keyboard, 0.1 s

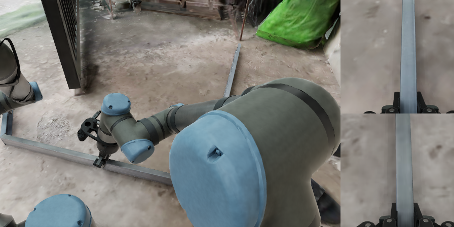R -246 670 500, -33 94 10, 28 0 96, 21. L -752 668 778, -24 86 45, 88 0 47, 21. Camera 706, 0 66 75, 100 1 0

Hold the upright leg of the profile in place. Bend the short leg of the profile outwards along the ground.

R> x21 L> a1 x21
